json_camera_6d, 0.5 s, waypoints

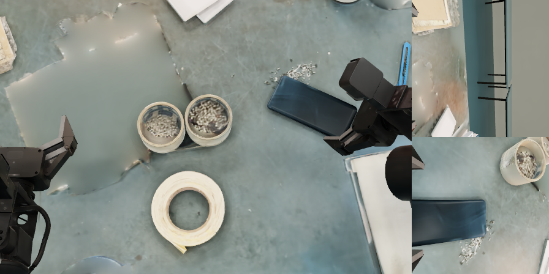R 236 -33 908, -44 -1 90, 47 -86 22, 90. L -271 -39 791, 0 -89 46, 100 0 0, 107. Camera 946, 0 -25 -97
{"right": {"position": [0.236, -0.033, 0.908], "rotation": [-0.763, -0.518, -0.386, 0.469, -0.855, 0.221], "gripper": 0.090}, "left": {"position": [-0.271, -0.039, 0.791], "rotation": [0.003, -0.464, -0.886, 1.000, 0.003, 0.001], "gripper": 0.107}}

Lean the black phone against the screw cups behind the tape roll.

{"right": {"position": [0.264, -0.049, 0.911], "rotation": [-0.777, -0.496, -0.387, 0.442, -0.868, 0.226], "gripper": 0.092}, "left": {"position": [-0.271, -0.039, 0.791], "rotation": [0.003, -0.464, -0.886, 1.000, 0.003, 0.001], "gripper": 0.107}}
